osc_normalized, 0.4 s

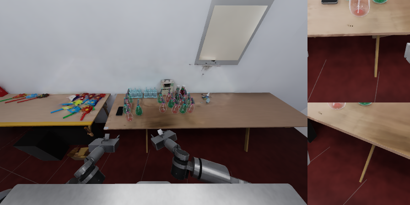R 467 -23 251, 72 38 -58, 46 -89 0, 78. L 438 289 259, 82 -1 -57, -1 -100 0, 78. Base. Camera 78 0 895, 75 0 -66, 0 -100 0

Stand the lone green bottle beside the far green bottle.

[0.000, 0.000, 0.000, 0.000, 0.000, 0.000, -0.97, 0.000, 0.000, 0.000, 0.000, 0.000, 0.000, -0.99, 0.124, -0.033, 0.003]
